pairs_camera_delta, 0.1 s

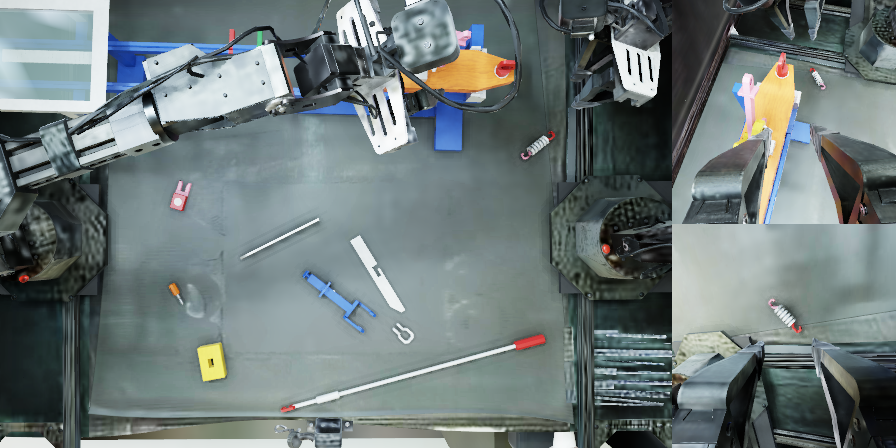R 339 -188 689, -26 30 92, 15 -93 35, 35. L 107 -166 557, 76 -20 62, 27 96 -2, 30. Camera 839, 0 -2 -100

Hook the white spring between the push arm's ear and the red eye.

R: position x=+6 y=+9 z=+17 rotation rx=+1.8 ry=-4.7 rz=-8.7 grip=-1 | L: position x=+0 y=+0 z=+0
